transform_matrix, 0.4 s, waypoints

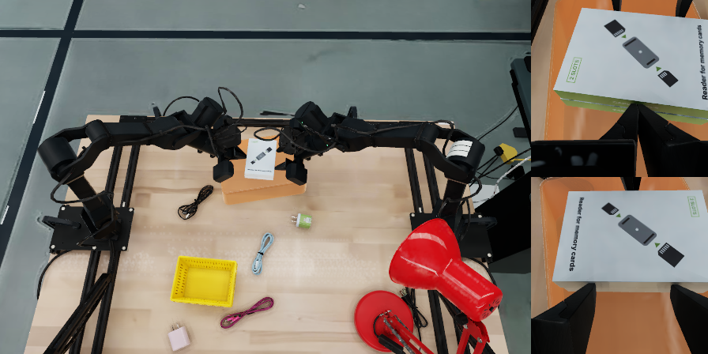R 197 -17 100, 5 68 -73, 100 -7 0, 49. L 202 90 99, 6 -71 -70, -100 -8 0, 0. Camera -306 21 1031, 43 0 -90, 2 -100 1
right matrix: 0.051 0.997 0.055 0.197 0.727 -0.075 0.683 -0.017 0.685 0.005 -0.728 0.100; gripper: 0.049
left matrix: 0.061 -0.997 0.055 0.202 -0.700 -0.082 -0.710 0.090 0.712 0.004 -0.702 0.099; gripper: 0.000

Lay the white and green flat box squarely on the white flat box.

right matrix: 0.050 0.997 0.058 0.195 0.736 -0.076 0.673 -0.022 0.675 0.009 -0.737 0.101; gripper: 0.050
left matrix: 0.065 -0.996 0.059 0.202 -0.704 -0.087 -0.705 0.097 0.707 0.004 -0.707 0.099
